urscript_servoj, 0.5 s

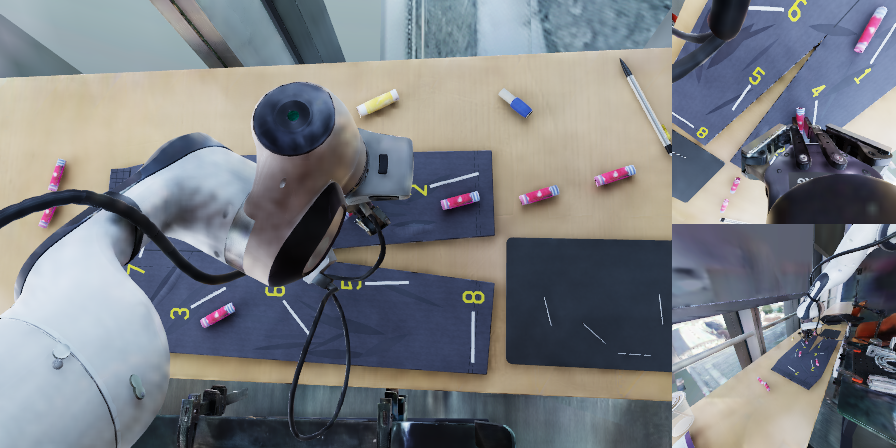R joints 20 44 -27 -106 31 143 20, 626 -65 29, 0 -1 -100, 72 70 0, 13. Camera 454 -191 850, 17 18 -97, 5 -98 -17
servoj([0.3571, 0.7656, -0.4740, -1.8566, 0.5386, 2.5014, 0.3567])
rq_move(216)

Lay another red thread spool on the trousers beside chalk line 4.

servoj([0.3470, 0.7762, -0.4625, -1.8507, 0.5408, 2.5079, 0.3547])
rq_move(175)
